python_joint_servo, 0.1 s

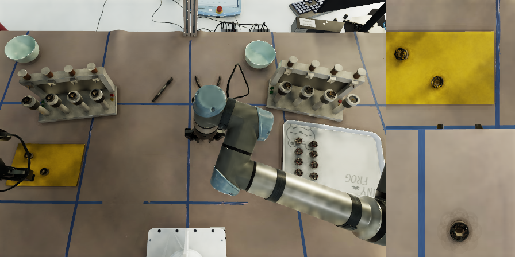R joints 28 -47 87 -89 109 70, 424 -62 57, 0 0 -100, -1 -100 0, 39. L joints -36 -68 -128 -114 -114 -63, 276 490 153, 0 1 -100, -1 -100 -1, 39. Camera 186 -21 802, 35 0 -93, 0 -100 0
right.servo_j([0.492, -0.817, 1.518, -1.561, 1.902, 1.218])
right.gripper.move(0.039)
left.servo_j([-0.620, -1.191, -2.238, -1.989, -1.988, -1.103])
left.gripper.move(0.039)

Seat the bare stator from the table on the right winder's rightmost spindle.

right.servo_j([0.491, -0.815, 1.516, -1.560, 1.902, 1.218])
left.servo_j([-0.649, -1.072, -2.226, -2.110, -2.006, -1.079])
